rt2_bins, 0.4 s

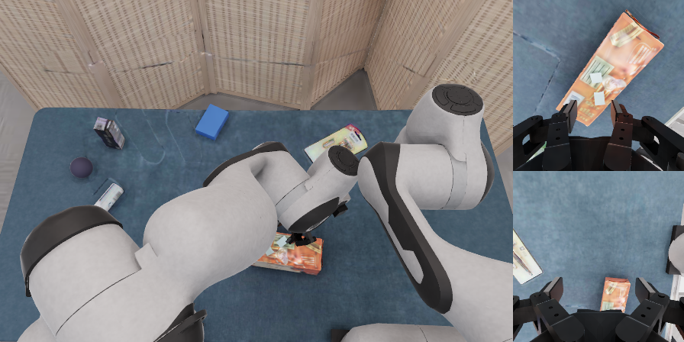R 324 -245 309, -3 -2 -100, -100 -4 3, 85. L 276 -37 153, -12 24 -96, -87 -48 -1, 40. Camera -4 36 1081, 43 1 -90, 5 -100 1

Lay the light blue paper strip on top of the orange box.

0 128 128 128 128 128 128 0 128 128 128 128 128 128 135
